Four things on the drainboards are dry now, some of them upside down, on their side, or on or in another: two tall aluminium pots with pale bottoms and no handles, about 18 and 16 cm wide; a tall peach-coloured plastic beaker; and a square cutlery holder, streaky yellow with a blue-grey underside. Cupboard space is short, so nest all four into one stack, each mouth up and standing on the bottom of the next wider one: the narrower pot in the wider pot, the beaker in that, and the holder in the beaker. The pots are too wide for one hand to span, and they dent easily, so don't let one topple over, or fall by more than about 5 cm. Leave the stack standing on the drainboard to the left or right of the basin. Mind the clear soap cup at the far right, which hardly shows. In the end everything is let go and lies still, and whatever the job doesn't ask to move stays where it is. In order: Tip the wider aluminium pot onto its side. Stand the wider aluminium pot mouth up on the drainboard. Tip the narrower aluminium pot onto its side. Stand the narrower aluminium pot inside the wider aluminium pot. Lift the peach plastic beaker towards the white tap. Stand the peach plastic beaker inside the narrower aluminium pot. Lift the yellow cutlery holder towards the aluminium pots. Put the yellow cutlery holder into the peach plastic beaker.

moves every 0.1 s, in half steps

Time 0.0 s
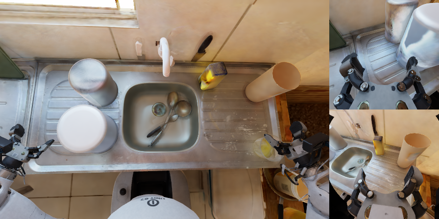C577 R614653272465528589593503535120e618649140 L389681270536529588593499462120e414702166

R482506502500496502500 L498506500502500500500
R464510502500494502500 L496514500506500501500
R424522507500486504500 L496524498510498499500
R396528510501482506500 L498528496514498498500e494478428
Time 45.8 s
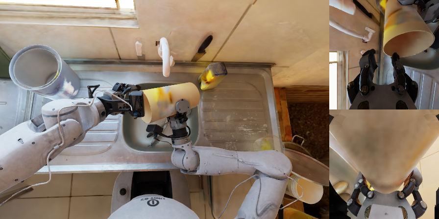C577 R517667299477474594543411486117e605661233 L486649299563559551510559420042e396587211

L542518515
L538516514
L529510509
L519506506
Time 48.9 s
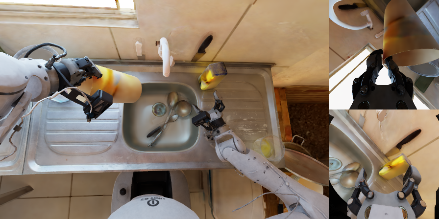C577 R554683308462507592567433533113e629649199 L457621306537579549433560456006e400580205

R585504556465520559500 L380402526514528569495e581450490
R582496545476526565500 L375408529512526567495e580458499
R562506531485526562500 L367430532510522565495
R549506522495526559500 L369448534507522560495
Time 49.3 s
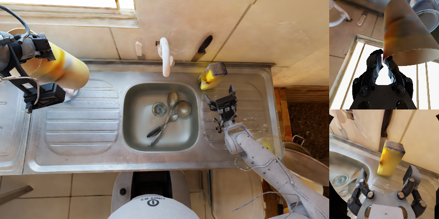C577 R572684319474509596595483527113e629649198 L430603312504585552403516481006e414573205

R526510515499518544500 L381482530504520550495
R514510512501512528500 L395506529503520542495
R505506507502506514500 L428522519501514528495
R500504502 L453526512502508516495
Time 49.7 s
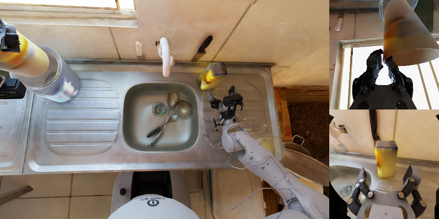C577 R574685320480504598598501520113e629651200 L412604317488583554401490493006e414574207

L480518504501504506495
L490504499
L496498500e508496497
Le508496497
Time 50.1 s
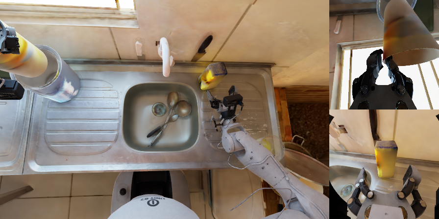C577 R574685320480504598598501520113e628651200 L410606317488583555401490495006e413574206

L496498500
hold
hold
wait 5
R499500510 L498506498
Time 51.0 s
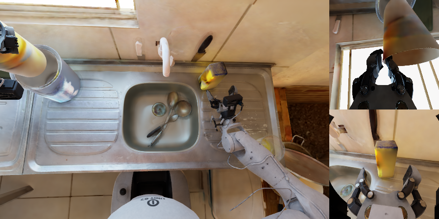C577 R574685320480504598598501520113e628651200 L410606317488583555401489494006e414574206

R496500521 L494514499
R493500539500502500500 L490530499
R488500552 L488542499
R486498554500502500500 L488558503496500498495
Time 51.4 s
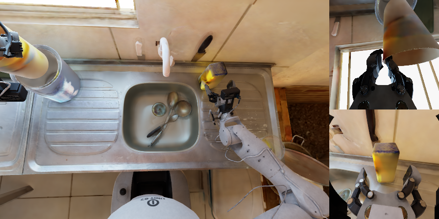C577 R573686329481505598598501519113e626654207 L409612317488583555401489495006e412574206

R490498552 L489566507494500497495
R492496537 L486582518489500495495
R497498523 L485590524487500493495
R499498510 L483596526485500492495
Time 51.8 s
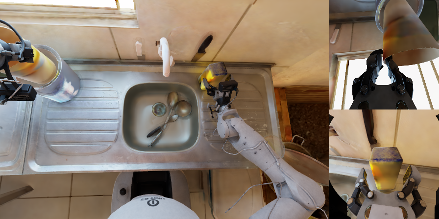C577 R572686335482504598598501518113e623655212 L407625320491586551400492496006e409577210

R498498502 L483598526485498492495
R498498500500500500460 L485602526485498494495
R498498500500500500460 L487602524485500494495
R498498500500500500460 L490596517487500493495
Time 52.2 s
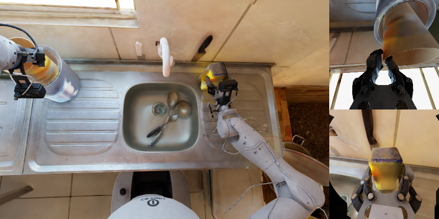C577 R572686335482504598598501518082e623655212 L404646326495591541400496496006e408585221

R498498500500500500460 L489588513489500493495
R498500500500500500460 L495570509491500495495
R498500500500500500460 L495556505494498497495
L498534502
